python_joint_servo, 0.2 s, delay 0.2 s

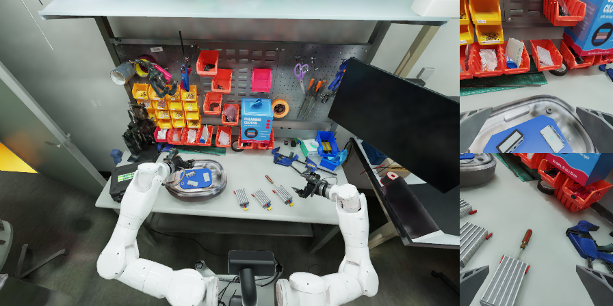R joints -60 -29 91 -95 16 39 70, 532 -297 175, 63 53 -57, 74 -62 25, 84. L joints 0 -14 -30 -94 -102 59 7, 580 309 298, 79 -32 -53, -32 -94 10, 83. Camera -93 56 1112, 66 3 -75, 3 -100 0
right.servo_j([-1.040, -0.503, 1.588, -1.654, 0.272, 0.678, 1.217])
right.gripper.move(0.084)
left.servo_j([0.001, -0.247, -0.522, -1.648, -1.777, 1.036, 0.114])
left.gripper.move(0.083)

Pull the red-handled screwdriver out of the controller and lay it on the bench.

right.servo_j([-0.524, -0.488, 0.877, -1.578, 0.608, 1.036, 0.859])
left.servo_j([-0.967, -0.662, 0.675, -1.372, -1.668, 1.037, -0.417])
